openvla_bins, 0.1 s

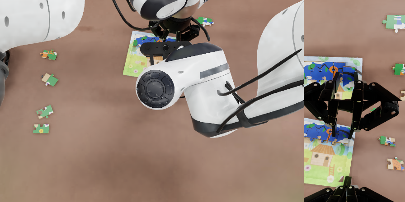R 62 -64 920, 15 -12 98, 99 -2 -15, 0. L 53 -170 944, -7 34 94, 98 18 1, 30. Camera 866, 1 -33 -94

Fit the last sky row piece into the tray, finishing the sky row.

128 128 128 128 128 128 0 128 128 129 128 128 128 57
